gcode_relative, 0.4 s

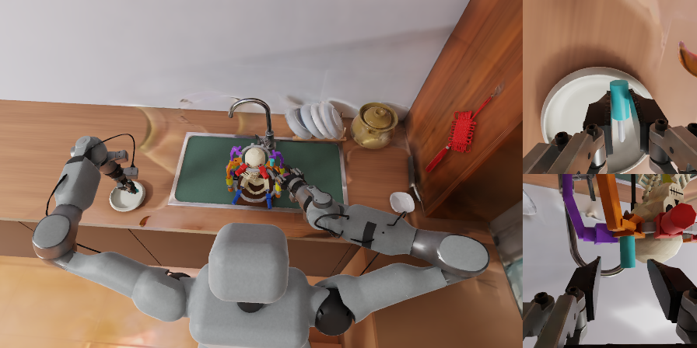R 486 -58 287, 80 48 -37, -51 86 2, 42. L 460 546 91, 4 -13 -99, -97 -25 0, 14. Camera -163 -35 1227, 55 3 -84, 6 -100 0

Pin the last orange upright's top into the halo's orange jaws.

T1 G91 G1 X-11.3 Y-6.1 Z-4.7 A-1.9 B4.1 C-7.9 S43.2
T2 G91 G1 X17.1 Y-94.0 Z51.7 A-16.8 B-5.3 C-0.8 S0.0
